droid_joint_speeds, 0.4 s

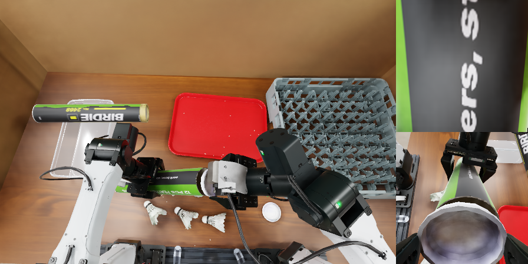R joints 38 76 95 -70 -30 -42, 183 10 367, 10 74 -66, 99 -2 12, 67. L joints 0 81 72 -86 27 -81, 210 166 201, -9 -46 -88, 99 -16 -2, 67. Camera 75 54 891, 41 0 -91, 3 -100 1

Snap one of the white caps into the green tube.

[0.00, 0.00, 0.00, 0.00, 0.00, 0.00, 0.40, 0.00, 0.00, 0.00, 0.00, 0.00, 0.00, 0.72]
